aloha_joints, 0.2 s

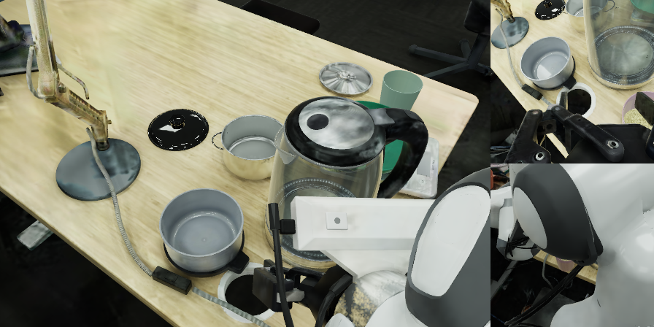R joints 21 1 42 -146 -59 123 -22, 322 291 121, 61 -39 -69, -69 -69 -21, 88. Camera 217 539 587, 42 -53 -74, -79 -61 0
[0.370, 0.025, 0.725, -2.554, -1.031, 2.143, -0.388, 1.00]

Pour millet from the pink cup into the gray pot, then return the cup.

[0.432, 0.029, 0.782, -2.599, -1.059, 2.057, -0.361, 1.00]
